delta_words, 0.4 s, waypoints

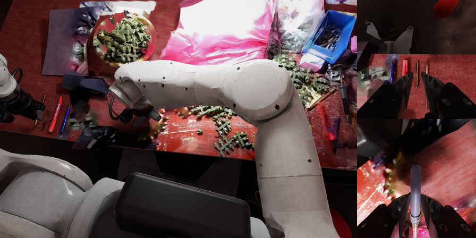R -112 774 225, 0 100 -1, -77 1 64, 20. L -494 756 200, -4 97 -24, -99 0 15, 18. Camera 810, 0 97 25, 100 0 0

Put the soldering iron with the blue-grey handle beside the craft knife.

R right 2 up 26 away 3 tipaway 0 close 20 L up 39 away 1 tipaway 0 open 1
